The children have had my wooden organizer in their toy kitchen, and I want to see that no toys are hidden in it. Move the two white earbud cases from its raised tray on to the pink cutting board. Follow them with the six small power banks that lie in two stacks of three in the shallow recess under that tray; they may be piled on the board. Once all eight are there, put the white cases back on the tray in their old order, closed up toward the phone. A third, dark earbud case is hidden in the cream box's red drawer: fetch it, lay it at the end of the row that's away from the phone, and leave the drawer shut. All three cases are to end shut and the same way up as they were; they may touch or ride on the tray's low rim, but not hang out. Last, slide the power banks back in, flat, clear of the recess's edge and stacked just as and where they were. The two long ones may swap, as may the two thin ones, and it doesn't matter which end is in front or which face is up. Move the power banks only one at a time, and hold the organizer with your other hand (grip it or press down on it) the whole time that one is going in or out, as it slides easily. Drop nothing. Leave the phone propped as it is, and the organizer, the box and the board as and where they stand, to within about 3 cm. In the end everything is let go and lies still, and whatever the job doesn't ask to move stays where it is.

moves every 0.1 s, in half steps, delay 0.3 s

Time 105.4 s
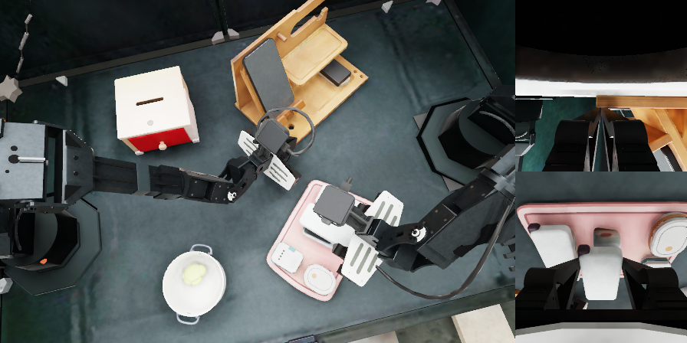C572 R534656265469594517447498415046 L516664321565539565429502570000

R501518496502498500490 L475552500493498513500
R503520497 L476552498493498513500
R502520499 L476552496495500511500
R504516501 L476552496493500511500
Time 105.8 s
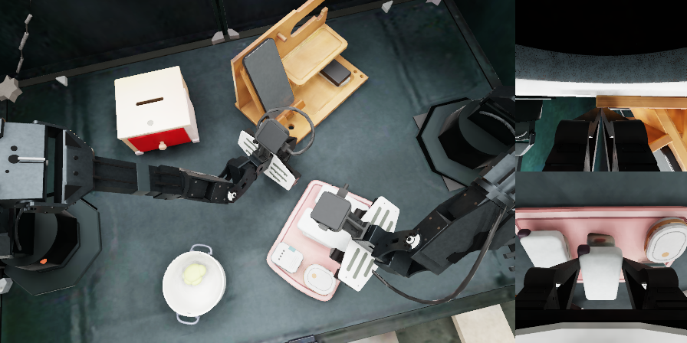C572 R533658264469594517448498415046 L516664321565539565429502570000

R506512501 L476552496495498513500
R507510504 L474552497495498513500
R505508503 L476552498493498513500
R507508504 L476552498493498511500
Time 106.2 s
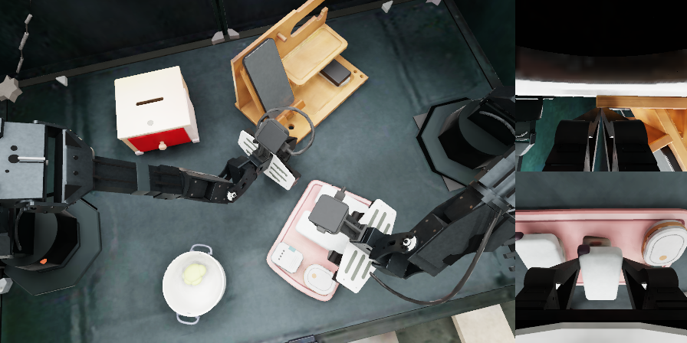C572 R533659263469594516448497415046 L516664321566539565429502571000

R507508504 L474552497493498511500
R505506503 L474554497493498513500
R503504503 L476552496495498513500
L476552498495498513500
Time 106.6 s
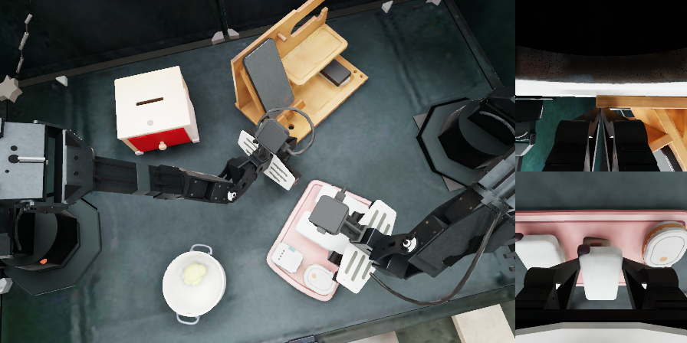C572 R533660263468593516448497415046 L516664321566539565429502571000

L476552498493498513500
L475550500493498511500
L476552498493498511500
L476552496493498513500
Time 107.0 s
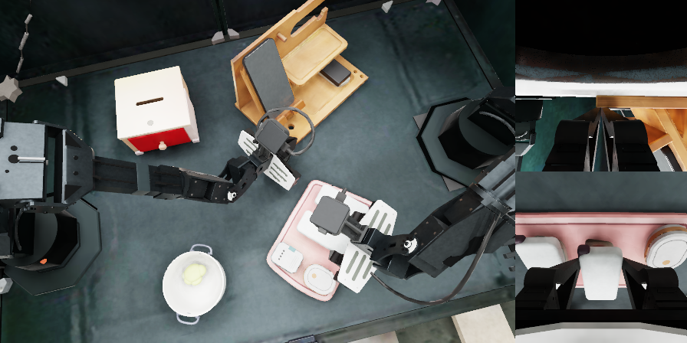C572 R533661263469593517448498414046 L516664321566539565429502571000

R500500498500500500514 L476552496493498513500
R500500500500500500510 L476552498493498511500
R500500500500500502507 L476552498493498511500
L476552498495498513500
L476552496495498513500
L476550498495498511500
